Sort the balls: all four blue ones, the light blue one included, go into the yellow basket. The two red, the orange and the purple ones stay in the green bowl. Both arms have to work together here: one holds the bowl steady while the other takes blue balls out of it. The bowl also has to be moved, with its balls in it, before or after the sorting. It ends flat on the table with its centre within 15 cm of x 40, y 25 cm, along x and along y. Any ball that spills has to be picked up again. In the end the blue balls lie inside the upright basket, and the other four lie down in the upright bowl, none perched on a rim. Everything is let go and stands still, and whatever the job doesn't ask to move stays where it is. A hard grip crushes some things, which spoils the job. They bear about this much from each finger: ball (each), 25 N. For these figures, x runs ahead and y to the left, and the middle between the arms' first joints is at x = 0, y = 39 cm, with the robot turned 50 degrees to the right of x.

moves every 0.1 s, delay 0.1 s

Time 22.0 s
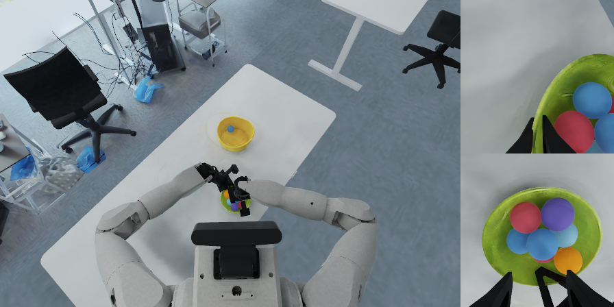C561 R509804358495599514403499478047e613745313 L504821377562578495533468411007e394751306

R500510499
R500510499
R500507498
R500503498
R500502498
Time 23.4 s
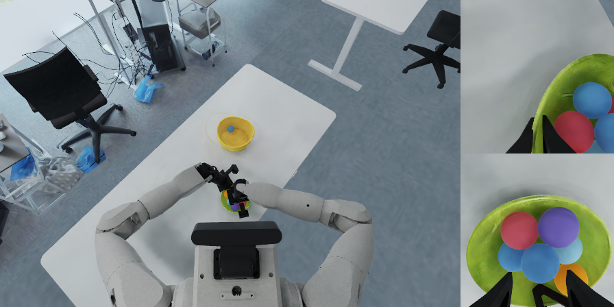C561 R508812358495599514402499478047e611748312 L504821377562578495533468411007e394751306

R500509502
R500508501
R500508500
R500508500
R500507501
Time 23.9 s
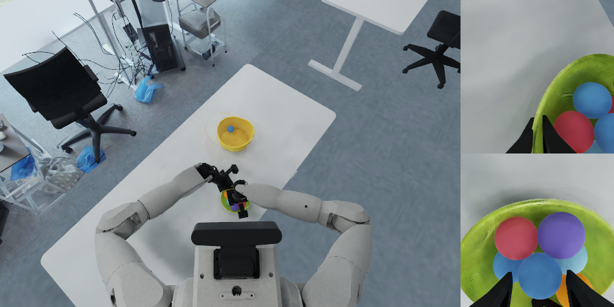C561 R508816359495599514402499478047e610749312 L504821377562578495533468411007e394751306

R500504500
hold
hold
hold
R499500500500499500495
R500500500500499500495
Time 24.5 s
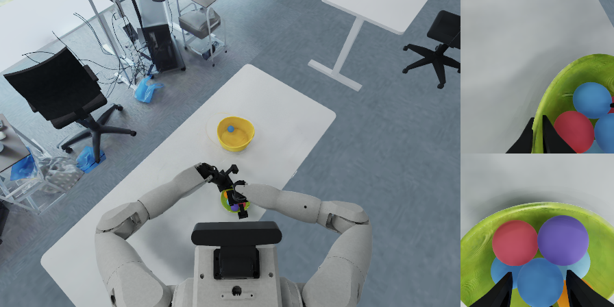C561 R508818359496599514402499478046e610750311 L504821377562578495533468411007e394751306

R500500501500500500492
R500500501500500500492
R500500501500500500492
R500499501500500500493
R500500501500500500495
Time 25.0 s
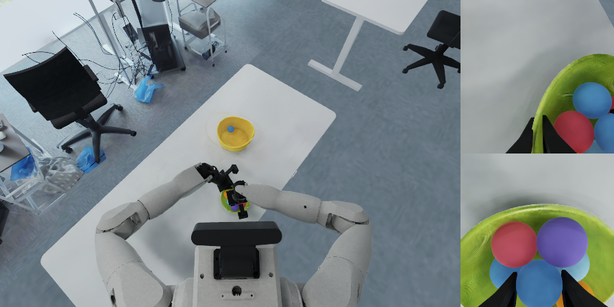C561 R507818359495599514403499477038e610750311 L504821377562578495533468411007e394751306

R500500500500500500495
R500491499500500500506
R501481498
R502469495
R502461494
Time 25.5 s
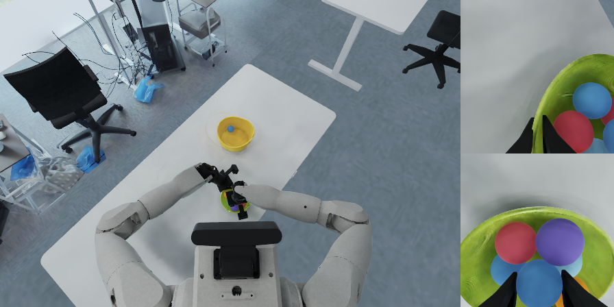C561 R507815356496599513403499476038e610749312 L504821377563578495533468411007e394751306

R505456497
R506455499
R504472500
R502489501
R503500501
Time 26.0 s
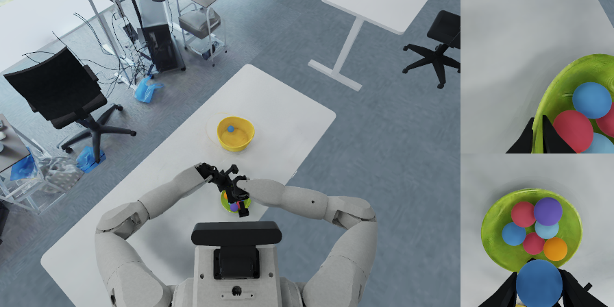C561 R506796355494599514403498475038e613743315 L504821377563578495533468411007e394751306

R503503499
R503502499
R503501499
R503501499
hold
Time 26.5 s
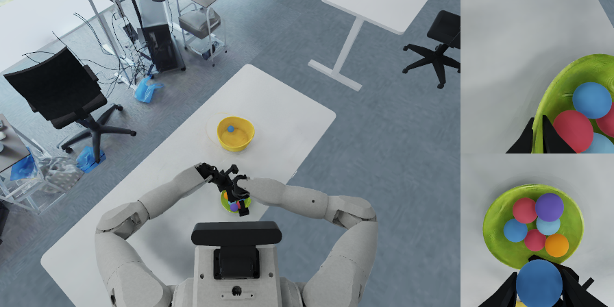C561 R507796356494599514403498476038e613743315 L504821377563578495533468411007e394751306

hold
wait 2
R510497511500501500500
R520493522500502501500
R518494519
R519491523501507503500
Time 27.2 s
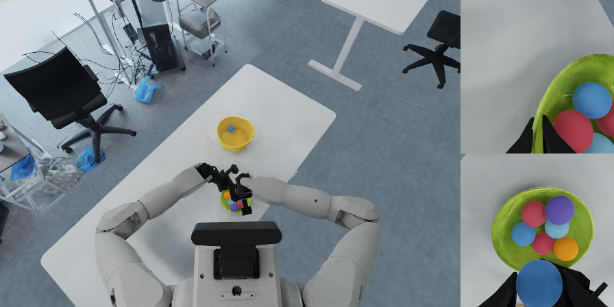C561 R512797358495599512402498478038e616742314 L504821377562578495533468411007e394751306

R519489526500511507500
R519490525500511507500
R523493529500513506500
R520493531499515508500
R512496522499511506500
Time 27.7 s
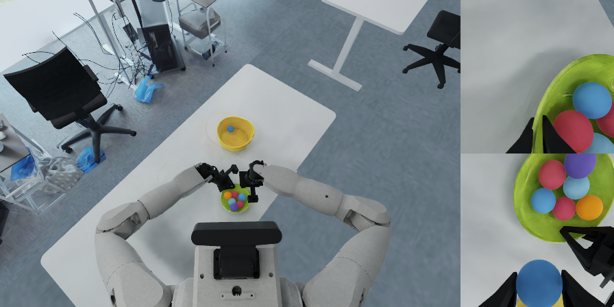C561 R520792371487598514401487496038e622738311 L504821377562578495533468411007e394751306

R510496525500512506500
R506494530500515509500
R504496533499517510500
R501496536499518510500
R495497535499518510500
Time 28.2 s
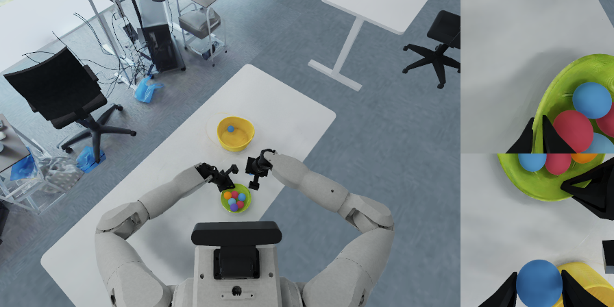C561 R525789386478596517406474523038e623738310 L504821377563578495533468411007e394751306

R490499533499517510500
R485499531500516511500
R485499531500517511500
R486500531499517510500
R485499531499517510500
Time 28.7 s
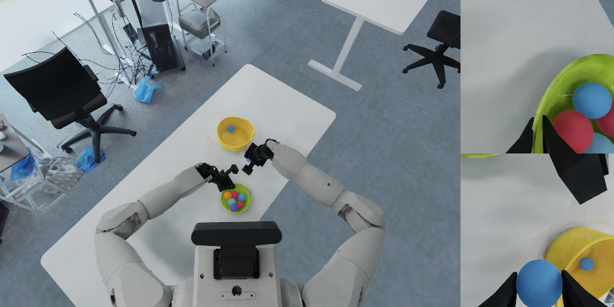C561 R522789402468591525424459551038e617741313 L504821377563578495533468411007e394751306

R484498532499517511500
R484498532499516511500
R485500534499517510500
R484500534500517510500e470516507
R482498534500516510500e468515508
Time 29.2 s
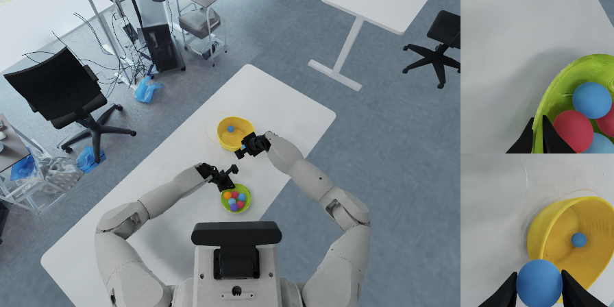C561 R517788419462586535452450572038e607746317 L504821377563578495533468411007e394751306

R481500533499515510500
R487499523500510507500
R486501523500509506500
R484502529500512508500
R488501531500512507500
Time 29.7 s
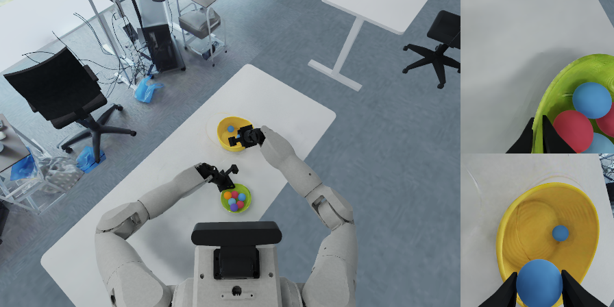C561 R512789433460581543477445581038e594751320 L504821377563578495533468411007e394751306

R483507526500506505500
R482513528500503503500
R483516531500503502500
R486506521
R486510515
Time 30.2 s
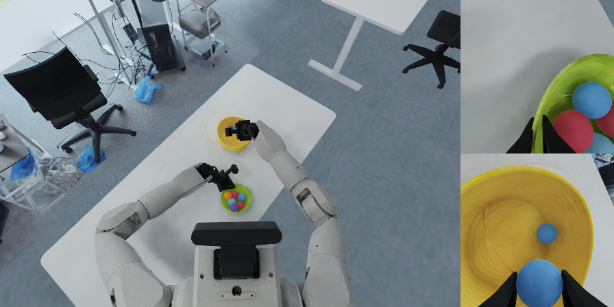C561 R507796447460579547491446584038e580751325 L504821377563578495533468411007e394751306

R486520515
R490529516
R488520511
R487515507
R490510508
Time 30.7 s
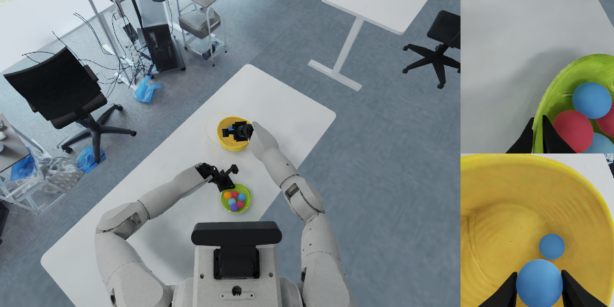C561 R503808452460579546491446584038e569751328 L504821377563578495533468411007e394751306

R491509508
R493508507
R493506506
R493503505
R494502505
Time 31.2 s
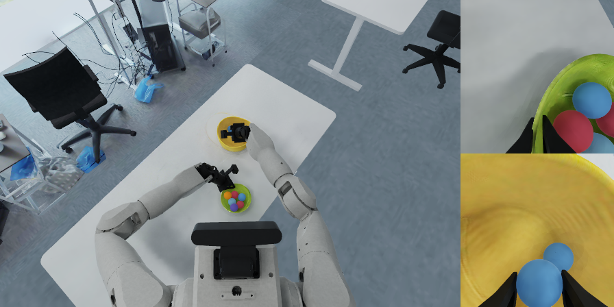C561 R501814454460579547491446584038e562750330 L504821377563578495533468411007e394751306

R494502504
R494502504
R494502504
R495499504
R495496503
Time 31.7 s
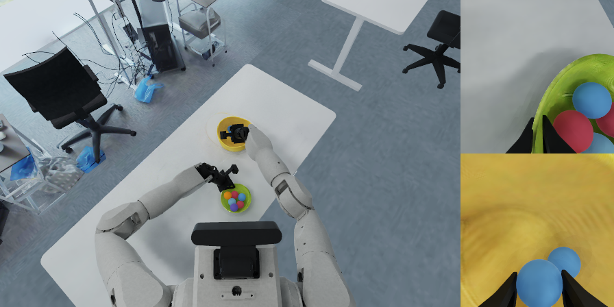C561 R501818455460579547491446584038e559749330 L504821377563578495533468411007e394751306

R496495503
R497495503
R497495503
R496495503
R497496502
R498498501
hold
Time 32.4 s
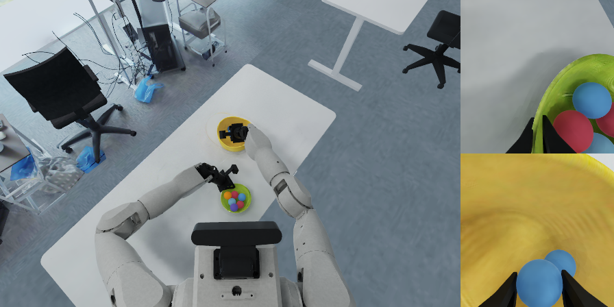C561 R500817456460578547491445583038e558748331 L504821377563578495533468411007e394751306

R500498500500500500514
R500496499500500501509
R505483495
R508471491
R517459489
